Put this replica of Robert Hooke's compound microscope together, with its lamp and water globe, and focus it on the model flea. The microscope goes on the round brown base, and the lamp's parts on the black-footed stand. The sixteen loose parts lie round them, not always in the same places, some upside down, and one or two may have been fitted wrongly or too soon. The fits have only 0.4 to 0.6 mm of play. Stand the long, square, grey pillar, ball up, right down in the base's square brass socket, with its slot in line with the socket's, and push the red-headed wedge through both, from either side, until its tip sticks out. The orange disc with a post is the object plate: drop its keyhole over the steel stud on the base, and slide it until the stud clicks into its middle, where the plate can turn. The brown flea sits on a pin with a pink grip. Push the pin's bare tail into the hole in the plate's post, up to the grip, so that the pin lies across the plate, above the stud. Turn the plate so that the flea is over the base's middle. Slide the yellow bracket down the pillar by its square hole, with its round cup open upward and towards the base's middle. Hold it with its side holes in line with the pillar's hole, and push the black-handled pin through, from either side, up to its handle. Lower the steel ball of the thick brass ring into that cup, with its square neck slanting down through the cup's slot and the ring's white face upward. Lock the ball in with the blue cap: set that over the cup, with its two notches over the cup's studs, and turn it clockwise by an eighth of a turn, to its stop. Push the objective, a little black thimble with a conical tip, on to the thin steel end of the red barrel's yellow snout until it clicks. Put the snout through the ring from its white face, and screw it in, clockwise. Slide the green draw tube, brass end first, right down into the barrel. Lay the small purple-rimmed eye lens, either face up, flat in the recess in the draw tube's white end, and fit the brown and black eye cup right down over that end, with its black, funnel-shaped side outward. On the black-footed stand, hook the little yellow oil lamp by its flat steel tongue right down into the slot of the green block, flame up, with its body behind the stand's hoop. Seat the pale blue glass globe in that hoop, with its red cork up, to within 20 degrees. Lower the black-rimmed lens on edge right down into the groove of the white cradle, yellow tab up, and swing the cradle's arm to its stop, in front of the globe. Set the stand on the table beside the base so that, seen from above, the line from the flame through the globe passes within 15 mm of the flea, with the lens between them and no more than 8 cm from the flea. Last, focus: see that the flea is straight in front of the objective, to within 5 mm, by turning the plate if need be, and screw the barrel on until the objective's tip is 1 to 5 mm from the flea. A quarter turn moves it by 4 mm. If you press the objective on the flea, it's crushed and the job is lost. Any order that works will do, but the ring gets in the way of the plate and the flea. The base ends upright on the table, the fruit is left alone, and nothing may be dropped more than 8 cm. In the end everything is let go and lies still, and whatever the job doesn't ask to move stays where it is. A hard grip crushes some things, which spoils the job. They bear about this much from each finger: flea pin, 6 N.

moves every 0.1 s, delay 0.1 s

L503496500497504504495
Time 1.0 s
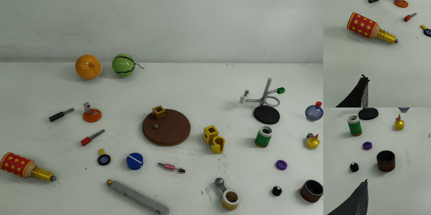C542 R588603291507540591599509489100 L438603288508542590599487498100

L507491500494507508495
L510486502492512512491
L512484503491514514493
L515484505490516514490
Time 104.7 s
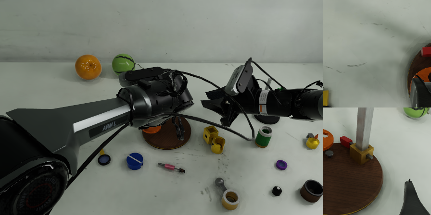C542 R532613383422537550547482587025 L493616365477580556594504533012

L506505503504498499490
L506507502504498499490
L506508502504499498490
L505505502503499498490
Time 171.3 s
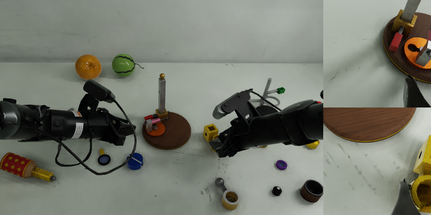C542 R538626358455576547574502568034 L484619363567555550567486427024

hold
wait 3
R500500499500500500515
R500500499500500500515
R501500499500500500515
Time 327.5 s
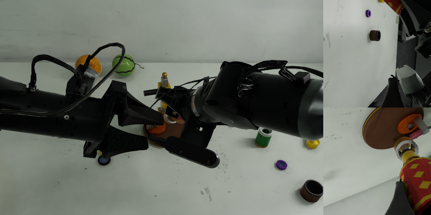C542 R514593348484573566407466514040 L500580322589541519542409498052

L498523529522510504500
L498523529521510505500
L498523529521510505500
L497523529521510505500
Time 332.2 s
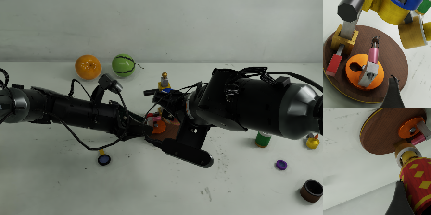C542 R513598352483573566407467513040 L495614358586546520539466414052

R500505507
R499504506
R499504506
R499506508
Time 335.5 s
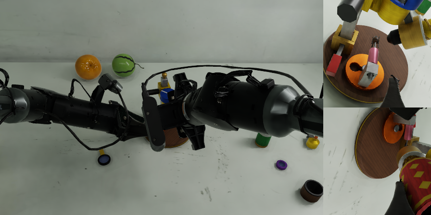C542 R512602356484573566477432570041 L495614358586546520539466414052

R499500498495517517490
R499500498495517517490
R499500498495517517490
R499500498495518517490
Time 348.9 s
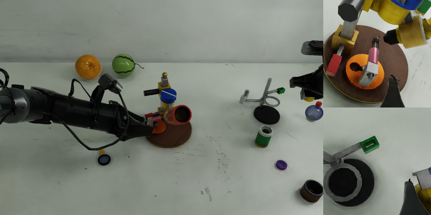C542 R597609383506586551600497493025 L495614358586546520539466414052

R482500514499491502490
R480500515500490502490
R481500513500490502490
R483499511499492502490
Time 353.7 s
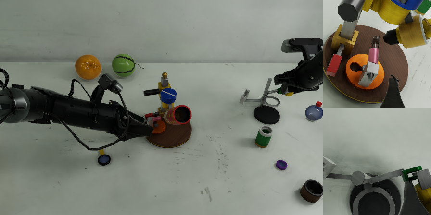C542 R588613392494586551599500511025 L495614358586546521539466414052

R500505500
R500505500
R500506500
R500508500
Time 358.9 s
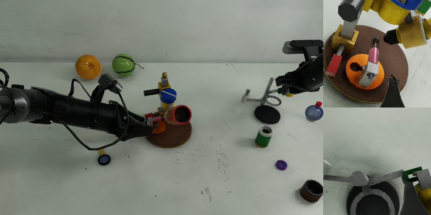C542 R589615393491585551599502513025 L495614358586546521539466414052

R501495501
R501497501
R501499501
R501501501
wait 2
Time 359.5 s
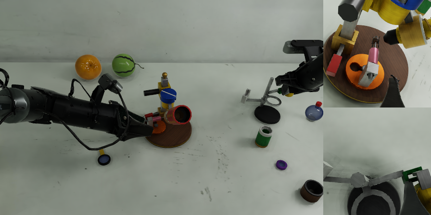C542 R589615393491585551599503512025 L495614358586546521539466414052

hold
hold
hold
hold
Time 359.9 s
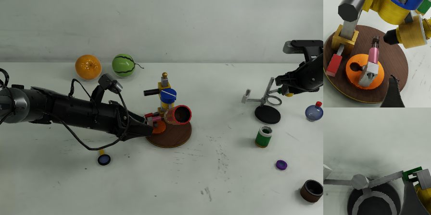C542 R589615393492585552599503512025 L495614358586546521539466414052

R502496501500497501490
R503493503499495502490
R503493503499495501490
R501493501499497501490
R501494501
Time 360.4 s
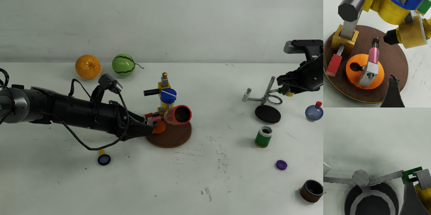C542 R590615394489586550599504515025 L495614358586546521539466414053

R501495501
R501498501
R501500501
hold
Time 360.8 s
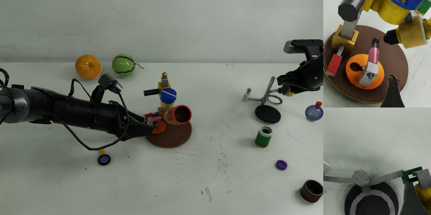C542 R590615394489586550599503516025 L495614358586546521539466414053

hold
hold
hold
hold
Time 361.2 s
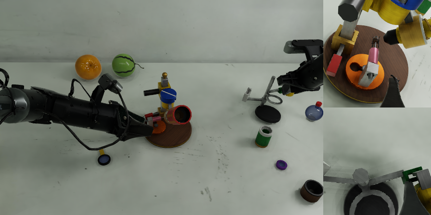C542 R590615394489586550599504516025 L495614358586546521539466414053

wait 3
R500497500
R501495501
R501494501501499501490
R501493502
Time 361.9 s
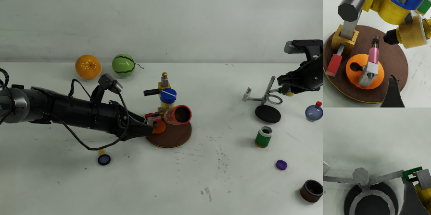C542 R590615394488586550599504516025 L495614358586546521539466414053

R501491502
R501491502
R501490502
R501489502
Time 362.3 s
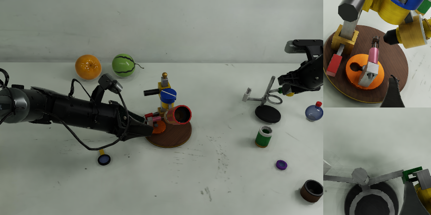C542 R590615394487586549598505517025 L495614358586546521539466414053

R501489502
R501490502
R502490503
R502490503
R502490503
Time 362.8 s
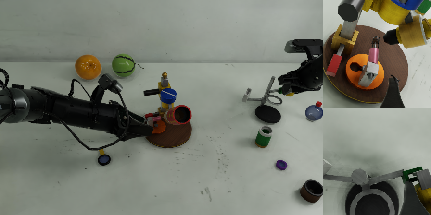C542 R590615394487586549598505517025 L495614358586546521539466414053

R501490503
R502491503
R502493503
R501493503
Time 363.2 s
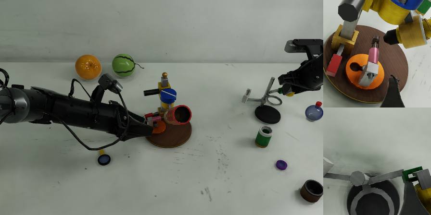C542 R590615394486587548598506518025 L495614358586546521539466414053

R501493503
R501494503
R501494503
R501495502
R501496502
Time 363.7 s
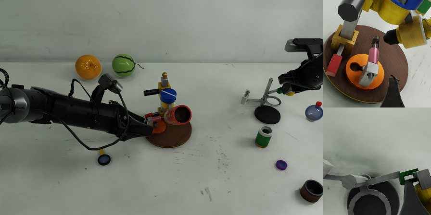C542 R590614394486586548598506518025 L495614358586546521539466414053

R501497501
R500497501
R500497501
R501497501
R501498501
R501498501
R500498501
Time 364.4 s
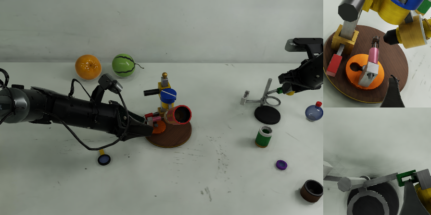C542 R590614394487586549598505517025 L495614358586546521539466414053

hold
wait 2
R498500498
R495501497
R495501496
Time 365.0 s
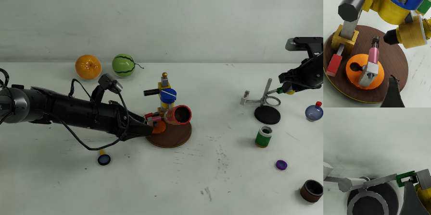C542 R590613394487586549598505517025 L495614358586546521539466414053

R493502496500500499490
R494502497
R495501499
R497501500
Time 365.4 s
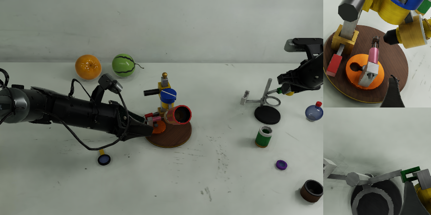C542 R589613393487586550598505517025 L495614358586546521539466414053

R498501499
R498501499
R498501500
R498501500
R498501500
hold
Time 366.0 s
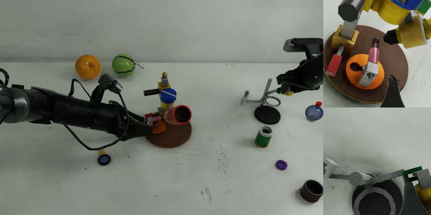C542 R588613393487586550598505517025 L495614358586546521539466414053

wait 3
R500501499
R500502499500499499490
R500503499
R500503499
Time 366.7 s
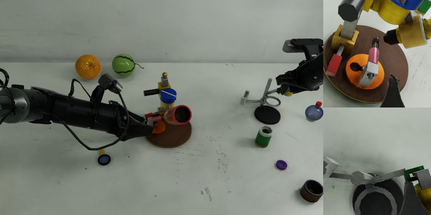C542 R588614393488586549598505517025 L495614358586546521539466414053

R500503500
R500503500
R500504500
R500506500499500500490
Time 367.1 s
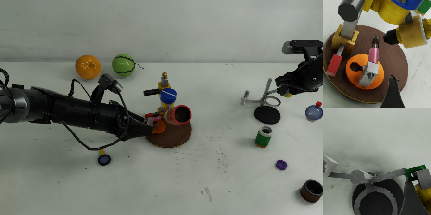C542 R588615393488586549598504517025 L495614358586546521539466414053

R501505500
R501504500
R501504500
R501504500
R501503500
R501502500
hold
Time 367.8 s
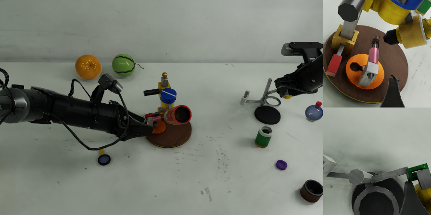C542 R588616393488586549598504517025 L495614358586546521539466414053

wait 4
R501503500500499499490
R501504500
R501506500
R501508500
R501507500
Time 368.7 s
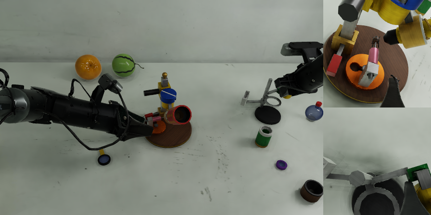C542 R588616393488586549598504518025 L495614358586546521539466414053

R500507500
R500507499
R500507499
R500507499
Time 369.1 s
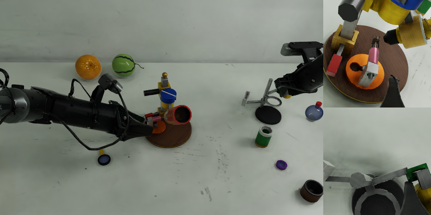C542 R588616393488586549598503518025 L495614358586546521539466414053

R500507499
R500507499
R500507498
R500506497
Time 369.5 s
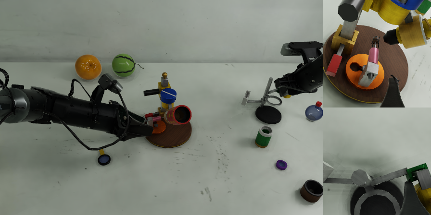C542 R588616394488585551598503518025 L495614358586546521539466414053

R499506497
R499506497
R499505497
R500505497
R500505497
R499504497
R499504497
R500504498
R500504498
R500503499
R499503499
R499503499
R500502499
R500502499
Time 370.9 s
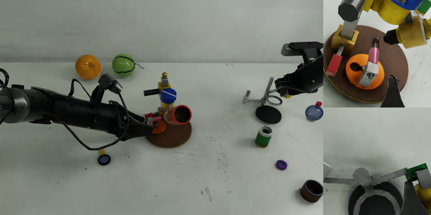C542 R589616394489585551598502518025 L495614358586546521539466414053

R500502499
hold
R499502499
hold
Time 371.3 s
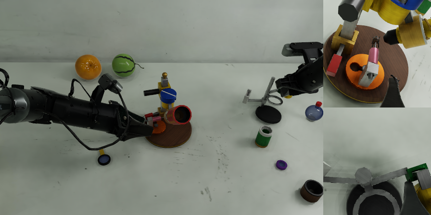C542 R589616394489585551598503518025 L495614358586546521539466414053

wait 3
R501500501501499500490
R503499503501498501490
R504500504
R504501504
R502502502
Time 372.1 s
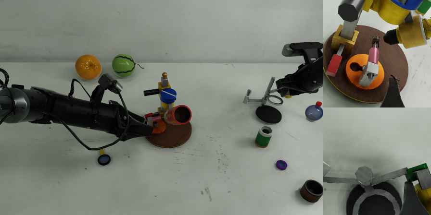C542 R589617394487585551598503520025 L495614358586546521539466414053

R502503501
R502503500
R502503501
R502503501
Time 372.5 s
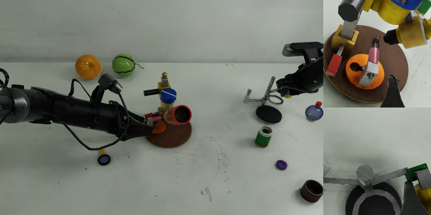C542 R589617394487585551598503520025 L495614358586546521539466414053

R502503500
R502503500
R502503500
R502503500
R502502500
